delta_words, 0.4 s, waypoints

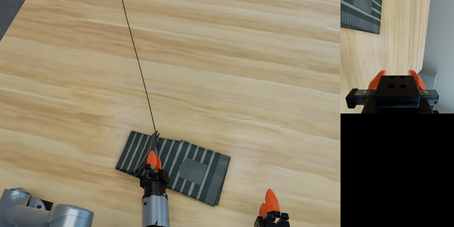R 236 734 80, 13 53 84, 9 -85 53, 45. L -46 793 207, -6 34 94, -46 -85 27, 12. Camera 918, 0 92 39, 100 0 0

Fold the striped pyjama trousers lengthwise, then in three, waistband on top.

R right 0 tipaway 0 open 1 L right 5 down 8 near 2 tipaway 0 close 12
